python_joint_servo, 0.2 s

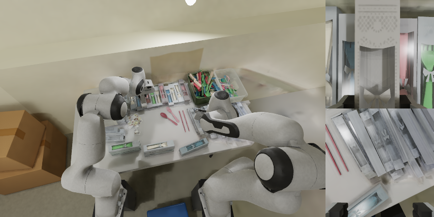R joints 30 -25 -32 -163 -21 139 77, 347 -294 197, -1 -1 -100, -26 -97 1, 69. L joints -9 44 -5 -95 5 139 16, 666 150 66, 1 0 -100, 23 -97 0, 40. Camera -164 -18 1148, 55 1 -84, -1 -100 -2
right.servo_j([0.525, -0.434, -0.556, -2.848, -0.359, 2.434, 1.338])
right.gripper.move(0.069)
left.servo_j([-0.150, 0.768, -0.086, -1.651, 0.090, 2.420, 0.277])
left.gripper.move(0.040)

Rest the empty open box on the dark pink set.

right.gripper.move(0.070)
left.servo_j([-0.150, 0.758, -0.086, -1.663, 0.089, 2.419, 0.277])
left.gripper.move(0.000)
